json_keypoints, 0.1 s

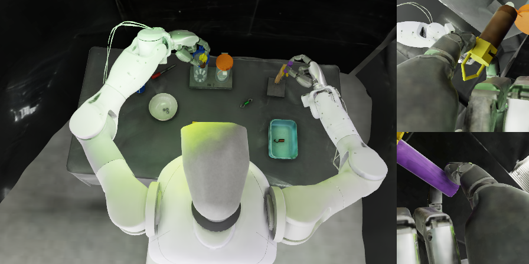R 588 -301 212, 44 86 -27, -89 46 2, 16, tips -44 -82 196, -43 -106 196, -25 -78 96, -5 -81 91, 14 -87 81. L 555 43 287, -22 -57 -79, 93 -37 0, 24, tips -45 78 195, -46 112 196, -26 76 99, -5 79 94, 13 84 83. Camera -35 50 1285, 29 0 -96, 4 -100 1
{"right": {"points": [535.8, -403.8, 244.4, 604.2, -309.1, 211.6, 572.2, -292.6, 212.4], "thumb": [-43.8, -81.9, 196.1], "index": [-42.7, -105.8, 196.0], "middle": [-24.8, -77.8, 96.5], "ring": [-4.7, -80.5, 90.6], "little": [13.6, -87.0, 81.5]}, "left": {"points": [581.6, 111.4, 381.6, 575.4, 35.2, 286.5, 534.1, 51.4, 286.6], "thumb": [-45.0, 78.5, 194.9], "index": [-45.5, 112.3, 195.7], "middle": [-26.3, 76.4, 98.7], "ring": [-5.2, 79.0, 93.8], "little": [13.3, 84.5, 83.3]}}

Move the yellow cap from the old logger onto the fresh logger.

{"right": {"points": [535.9, -403.7, 244.5, 607.3, -310.5, 211.6, 569.1, -290.8, 212.5], "thumb": [-45.4, -79.1, 197.3], "index": [-43.3, -107.5, 196.6]}, "left": {"points": [581.7, 111.4, 381.6, 564.2, 39.7, 286.5, 545.6, 47.0, 286.5], "thumb": [-45.1, 78.4, 194.9]}}
